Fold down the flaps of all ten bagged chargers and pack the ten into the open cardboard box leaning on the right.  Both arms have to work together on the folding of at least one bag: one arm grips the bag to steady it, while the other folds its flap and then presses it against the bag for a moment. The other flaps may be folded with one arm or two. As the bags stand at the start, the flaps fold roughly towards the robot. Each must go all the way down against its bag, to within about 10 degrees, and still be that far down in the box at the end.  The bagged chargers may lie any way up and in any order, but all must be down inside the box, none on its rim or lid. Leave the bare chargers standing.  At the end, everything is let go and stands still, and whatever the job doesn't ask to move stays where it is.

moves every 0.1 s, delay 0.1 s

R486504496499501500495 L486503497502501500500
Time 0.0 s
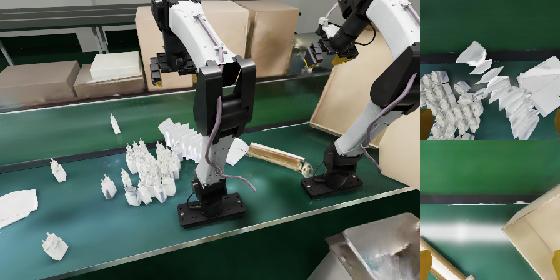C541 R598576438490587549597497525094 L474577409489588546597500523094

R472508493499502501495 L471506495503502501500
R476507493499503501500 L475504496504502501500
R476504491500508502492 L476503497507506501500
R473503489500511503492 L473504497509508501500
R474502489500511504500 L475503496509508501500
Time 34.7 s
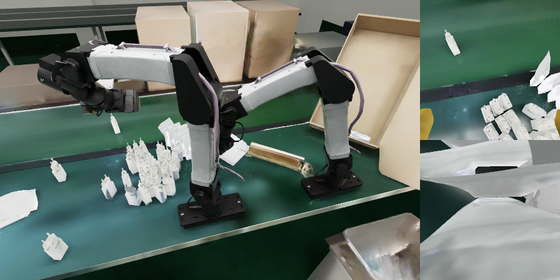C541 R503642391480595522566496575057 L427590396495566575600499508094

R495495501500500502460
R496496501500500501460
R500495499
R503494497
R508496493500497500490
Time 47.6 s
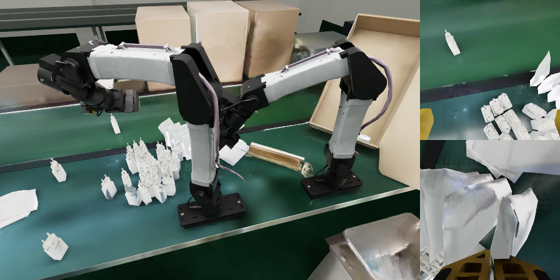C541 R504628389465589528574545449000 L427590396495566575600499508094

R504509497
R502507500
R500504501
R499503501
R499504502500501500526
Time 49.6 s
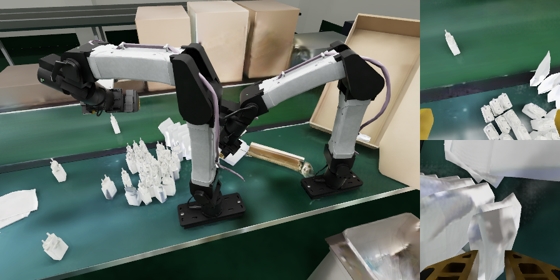C541 R506633388470591527576540449018 L427590396495566575600499508094

R498509498496500498500
R501509499497500497500
R502509498497500497500
R502509497498499498500
R503509496498499498500
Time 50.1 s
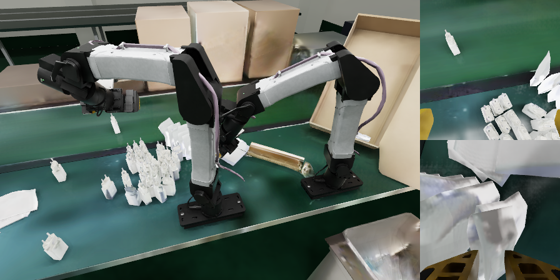C541 R504633389470592526575540447018 L427590396495566575600499508094

R504509496498499497500
R502503497498499498500
R499497499499499499500
R499495499500499500500
R498492500501499502500
R498492500
R499491500
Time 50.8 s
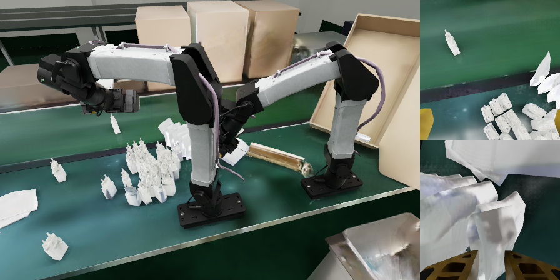C541 R505633389471592525576538447018 L427590396495566575600499508094

R498492501501500502515
R497492502501500502515
R496495503502500502508
R496497504503500503500
R496498504502500502500
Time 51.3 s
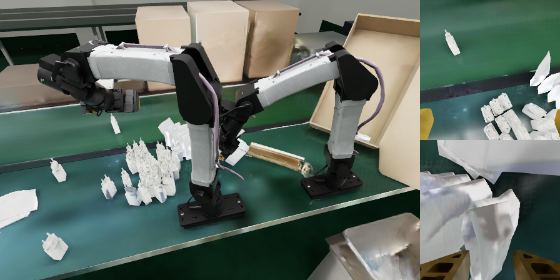C541 R505634388472593523577536447032 L427590396495566575600499508094

R498500503
R499500503
R501500503502501501485
R504501502502501500485
R506502501502501500492
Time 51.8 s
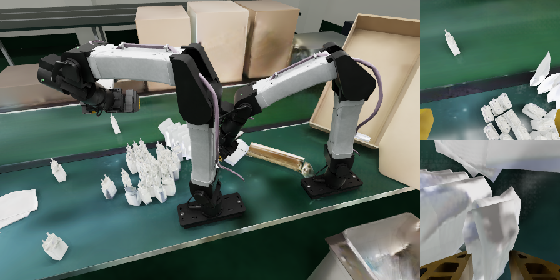C541 R504635387472593522577536447022 L427590396495566575600499508094

R506502501
R504500502
R502497503
R502497503
R502497504
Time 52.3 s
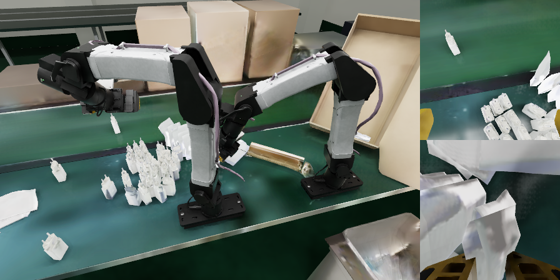C541 R505637387473594522577534446018 L427590396495566575600499508094

R502497504
R501496504
R500494504
R500494504
R500494503
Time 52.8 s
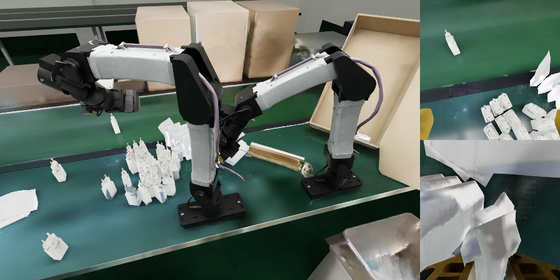C541 R506638387474594522577534446018 L427590396495566575600499508094

R500494502
R499494501
R499495501
R499498500
hold
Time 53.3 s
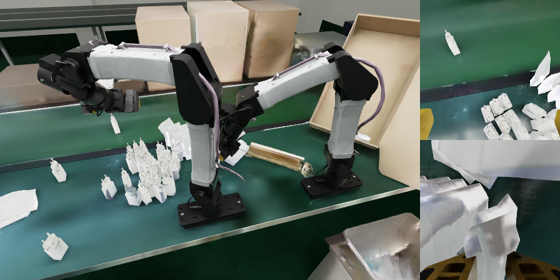C541 R506636388473593524576536446018 L427590396495566575600499508094

hold
R499499500500499500482
R500499500500500500482
R499500500500499500487
R499500500500500500487
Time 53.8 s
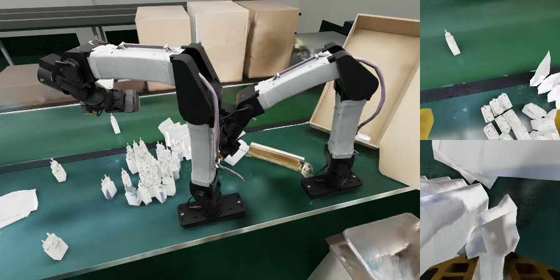C541 R506636388473593524576536446014 L427590396495566575600499508094

R499500500500500500487
R506486499
R513472499
R525455506
R530445514500500504490
R530453520501502505490
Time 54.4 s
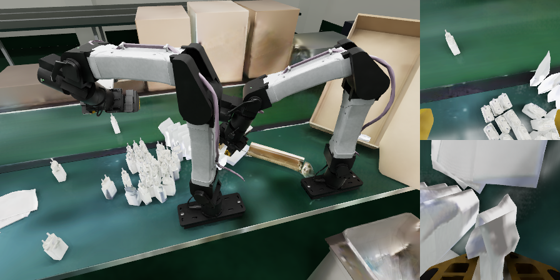C541 R514629388476594524577534446014 L427590396495566575600499508094

R529467522501503504490
R529481521501504501490
R524493514500503498490
R527498515501505498490
R530500518502508498490
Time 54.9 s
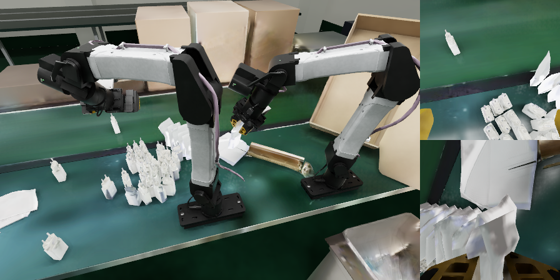C541 R525615397472592529570540441014 L427590396495566575600499508094

R536499523503511498490
R537499525505513498490
R539501526505515498490
R539503525505515498490
R540503524505516498490
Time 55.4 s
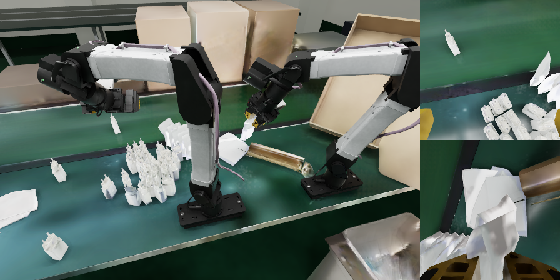C541 R538613406477590537559543432014 L427590396495566575600499508094

R541503523505516498490
R541503522505516499490
R542503521504516499490
R542502519504516499490
R541502518504516498490
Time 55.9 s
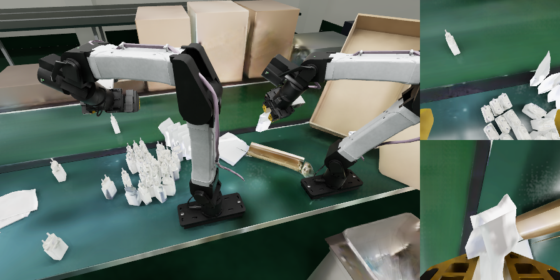C541 R555613416485587547543549424014 L427590396495566575600499508094

R542503516504516498490
R543504514504516498490
R543504513504515498490
R543504511504515498490
R544503510504514498490
